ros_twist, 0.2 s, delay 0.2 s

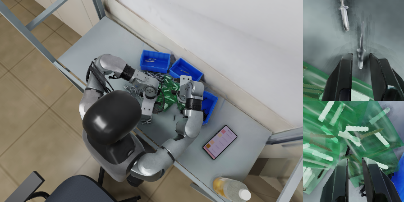R 331 -48 44, 14 11 -98, 55 -84 -1, 12. L 207 41 13, -24 -13 -96, -49 87 0, 16. Camera 30 -128 881, 23 20 -95, 67 -74 0

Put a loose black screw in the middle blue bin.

right_twist: {linear: {x: 0.002, y: 0.004, z: 0.003}, angular: {x: 0.01, y: -0.01, z: -0.01}}
right_gripper: {position: 0.012}
left_twist: {linear: {x: 0.000, y: 0.000, z: 0.000}, angular: {x: 0.00, y: 0.00, z: 0.00}}
left_gripper: {position: 0.017}
